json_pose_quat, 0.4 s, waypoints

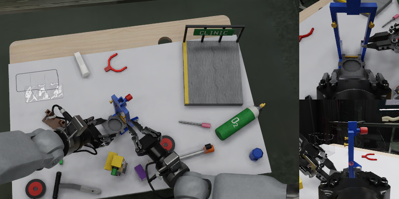R 487 40 67, 83 50 -26, 52 -86 1, 12. L 490 98 22, 34 -56 -76, -85 -52 0, 53. Camera 107 29 1270, 35 -5 -94, -14 -99 0
{"right": {"position": [0.487, 0.040, 0.067], "rotation": [0.161, -0.764, -0.214, -0.587], "gripper": 0.012}, "left": {"position": [0.490, 0.098, 0.022], "rotation": [0.171, 0.818, -0.458, 0.301], "gripper": 0.053}}

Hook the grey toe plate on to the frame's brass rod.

{"right": {"position": [0.485, 0.042, 0.068], "rotation": [0.165, -0.764, -0.216, -0.585], "gripper": 0.000}, "left": {"position": [0.485, 0.100, 0.011], "rotation": [0.221, 0.781, -0.435, 0.389], "gripper": 0.012}}
